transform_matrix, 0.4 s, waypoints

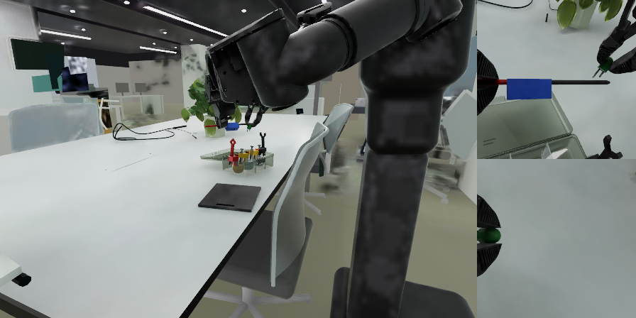R 475 -211 134, 40 -10 -91, -86 -39 -34, 16. L 512 -5 158, 39 -65 -65, -59 37 -72, 6. Camera 89 833 297, 38 -89 -28, -92 -39 -1
right matrix: 0.321 -0.858 0.401 0.475 -0.916 -0.388 -0.099 -0.211 0.240 -0.336 -0.911 0.134; gripper: 0.016
left matrix: -0.708 -0.588 0.392 0.512 -0.665 0.368 -0.649 -0.005 0.237 -0.720 -0.652 0.158; gripper: 0.006

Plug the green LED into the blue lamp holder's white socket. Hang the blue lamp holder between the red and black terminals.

right matrix: 0.449 -0.802 0.394 0.481 -0.846 -0.523 -0.101 -0.197 0.287 -0.288 -0.914 0.141; gripper: 0.000
left matrix: -0.827 -0.461 0.320 0.513 -0.542 0.508 -0.669 -0.051 0.146 -0.727 -0.671 0.153; gripper: 0.000
